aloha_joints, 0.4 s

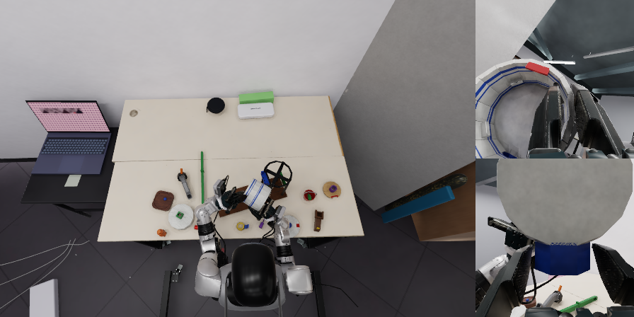R joints -12 2 3 -5 32 -13 54, 281 -20 209, 43 64 63, 86 -50 -8, 64. L joints -42 5 21 0 -69 66 -54, 272 16 301, 3 -74 67, -79 40 47, 12. Camera 20 39 1116, 44 0 -90, -2 -100 -1
[-0.727, 0.088, 0.363, 0.005, -1.205, 1.144, -0.942, 0.15, -0.209, 0.040, 0.055, -0.091, 0.555, -0.223, 0.949, 0.79]

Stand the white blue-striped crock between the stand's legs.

[-0.727, 0.087, 0.367, 0.001, -1.205, 1.139, -0.942, 0.00, -0.127, 0.001, 0.017, -0.052, 0.626, -0.283, 1.071, 0.80]
